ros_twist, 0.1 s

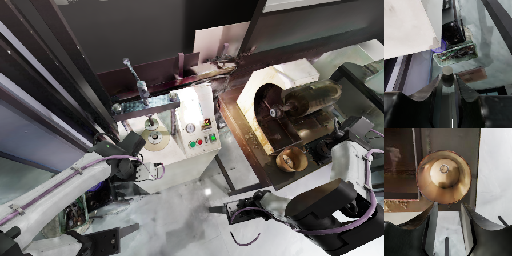R 145 -576 141, 9 -53 -85, -98 -18 0, 34. L 208 182 66, -3 2 -100, -99 12 3, 16. Camera 52 -1 732, 43 -17 -89, -20 -98 10

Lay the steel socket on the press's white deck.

right_twist: {linear: {x: 0.000, y: 0.000, z: 0.000}, angular: {x: 0.00, y: 0.00, z: 0.00}}
right_gripper: {position: 0.033}
left_twist: {linear: {x: 0.116, y: -0.262, z: -0.008}, angular: {x: -0.03, y: -0.02, z: -1.06}}
left_gripper: {position: 0.000}
